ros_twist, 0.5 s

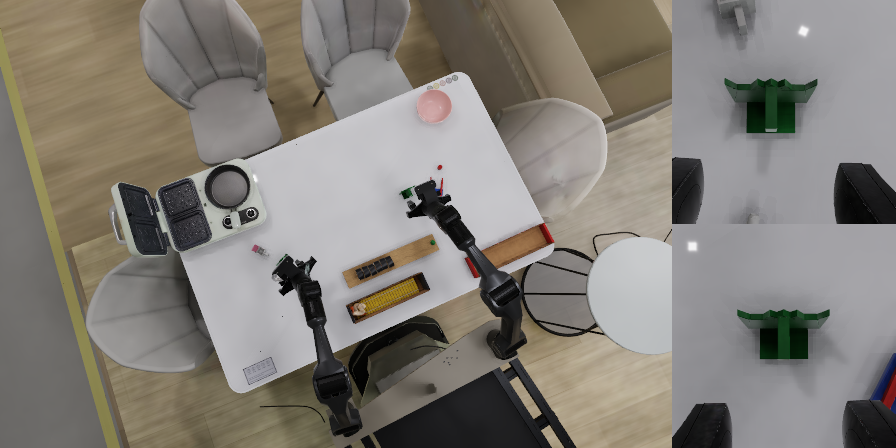R 546 -234 107, 49 0 -87, 0 -100 0, 43. L 508 258 110, 46 17 -87, 35 -94 0, 48. Camera 401 135 1497, 13 -5 -99, -42 -91 -1

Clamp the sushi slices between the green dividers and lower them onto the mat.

right_twist: {linear: {x: 0.069, y: 0.002, z: -0.053}, angular: {x: 0.01, y: -0.01, z: -0.04}}
right_gripper: {position: 0.038}
left_twist: {linear: {x: 0.060, y: 0.024, z: -0.057}, angular: {x: 0.00, y: -0.01, z: 0.11}}
left_gripper: {position: 0.036}
